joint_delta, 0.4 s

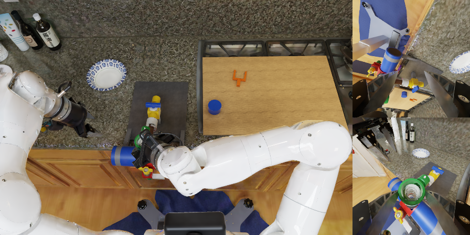R joints 30 -69 1 -125 157 13 -65, 347 159 218, 56 47 -68, 65 -76 0, 55. L joints 104 58 -82 -82 97 -8 74, 427 334 203, 15 -29 -95, 90 43 2, 65. Camera -12 0 1031, 49 6 -87, 0 -100 -7

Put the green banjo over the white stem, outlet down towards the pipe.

R496500495495493494500460 L500500500500500500500499
